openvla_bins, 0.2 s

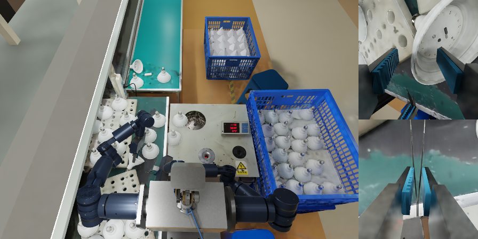R -148 342 1304, -48 37 80, 24 -81 53, 9. L -281 250 1311, -22 90 37, 15 -34 93, 43. Camera 1407, 0 -52 -85

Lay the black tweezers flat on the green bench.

116 136 134 128 123 123 7 128 128 128 128 128 128 117
